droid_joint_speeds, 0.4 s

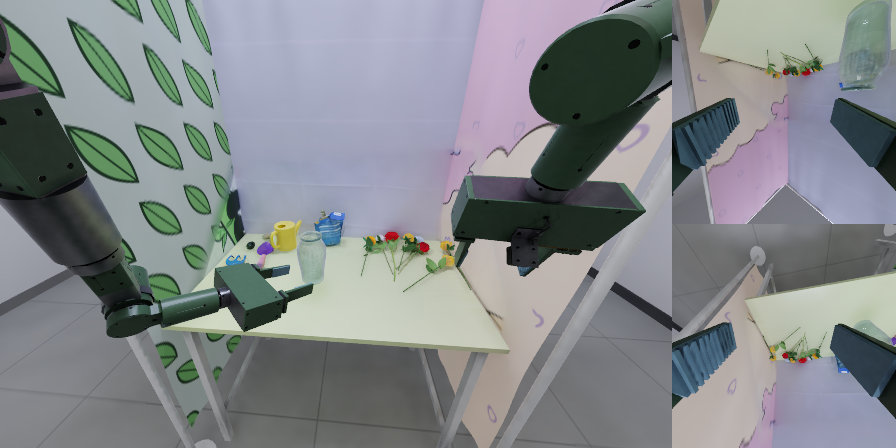R joints 96 107 -64 -105 0 -54 44, 433 -247 351, 42 -12 -90, 26 96 -1, 86. L joints -63 103 94 -138 49 74 -21, 552 93 221, 66 -71 -25, 73 68 1, 86. Torso joints 543. Base. Camera 127 -1 557, 91 0 -42, 0 -100 0

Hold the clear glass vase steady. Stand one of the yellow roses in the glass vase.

[0.00, 0.00, 0.00, 0.00, 0.00, 0.00, 0.00, 0.00, 0.00, 0.00, 0.00, 0.00, 0.00, 0.00, 0.00, 0.00, 0.000, 0.050, 0.012, 0.006]
